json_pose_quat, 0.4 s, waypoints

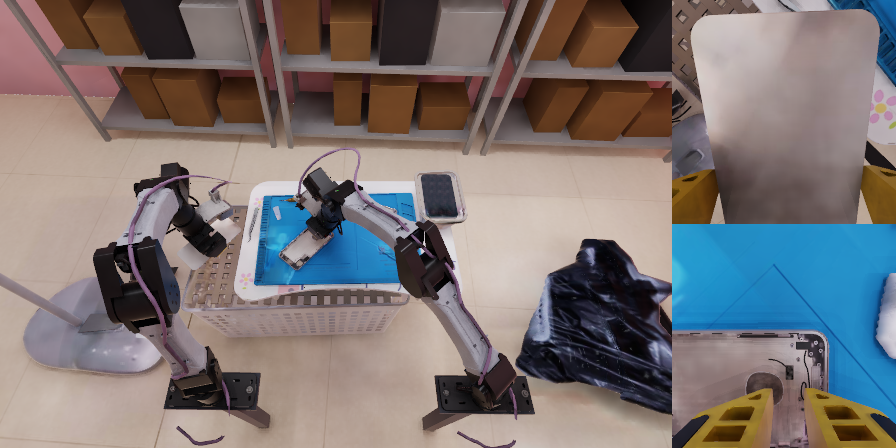R 429 79 33, 23 29 -93, 77 -64 -1, 17. L 344 359 109, 11 -12 -99, -66 -75 1, 78. Camera -153 7 956, 54 2 -84, 2 -100 -2
{"right": {"position": [0.429, 0.079, 0.033], "rotation": [0.086, -0.890, -0.414, -0.168], "gripper": 0.017}, "left": {"position": [0.344, 0.359, 0.109], "rotation": [0.034, 0.934, -0.349, 0.074], "gripper": 0.078}}

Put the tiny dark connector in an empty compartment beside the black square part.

{"right": {"position": [0.431, 0.084, 0.037], "rotation": [0.085, -0.892, -0.408, -0.177], "gripper": 0.016}, "left": {"rotation": [0.035, 0.934, -0.349, 0.075], "gripper": 0.075}}
